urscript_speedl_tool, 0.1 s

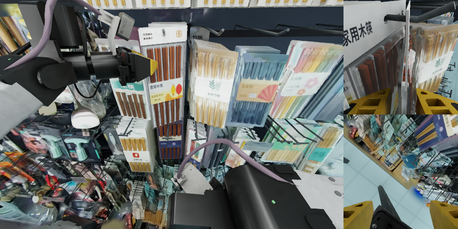R 77 397 144, -7 86 50, 74 -29 61, 55. L -54 104 353, 88 10 47, 47 -1 -88, 21. Camera 1365, -1 61 79, 100 1 0

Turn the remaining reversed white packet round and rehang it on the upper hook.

speedl(in_tool([-0.001, -0.009, -0.003, 0.00, 0.00, 0.00]), a=5) # right
rq_move(106) # right
speedl(in_tool([0.011, -0.057, -0.046, 0.43, 0.03, -0.01]), a=5) # left
rq_move(195) # left
